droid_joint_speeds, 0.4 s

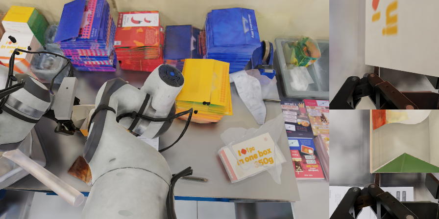R joints -82 -49 122 -121 89 129 69, 426 121 20, -1 37 -93, 100 3 0, 72. L joints -23 15 28 -146 -56 145 -38, 420 312 20, 3 -37 -93, -100 -4 -2, 72. Camera 152 3 753, 41 1 -91, 4 -100 1

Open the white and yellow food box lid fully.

[-0.02, -0.10, 0.02, 0.05, 0.11, -0.04, -0.04, 0.18, 0.05, 0.10, -0.06, 0.05, -0.13, 0.00, 0.12, 0.19]
